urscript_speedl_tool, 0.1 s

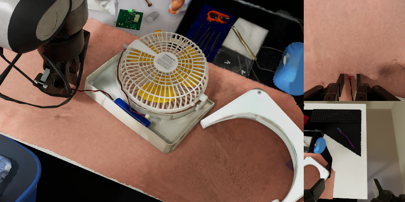R 463 336 211, 17 88 44, 93 0 -36, 88. L -112 716 472, 0 100 0, 45 0 89, 26. Camera 737, 5 85 53, 100 -5 0

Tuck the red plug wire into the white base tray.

speedl(in_tool([0.000, 0.000, 0.000, 0.00, 0.00, 0.00]), a=5) # right
rq_move(0) # right
speedl(in_tool([0.001, 0.001, -0.006, 0.00, 0.00, 0.00]), a=5) # left
rq_move(255) # left
